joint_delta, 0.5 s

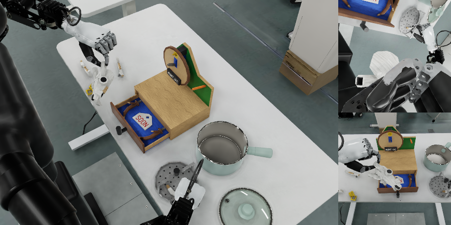R joints 24 -57 31 80 -106 -3 20, 335 -304 19, -26 65 -71, 93 36 -1, 26, tips -67 134 179, -67 175 195, -65 125 143, -84 131 130, -103 137 119. L joints -61 68 -17 -114 92 16 -21, 320 76 291, -14 -70 -70, 43 -68 60, 16, tips 38 116 194, 42 167 209, 45 124 154, 66 127 145, 87 134 139. Camera 105 -620 998, 32 50 -81, 84 -55 0

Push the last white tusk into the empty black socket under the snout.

R488514499507497482475499t500501500 L500500500500500500500484t500500500i500500500
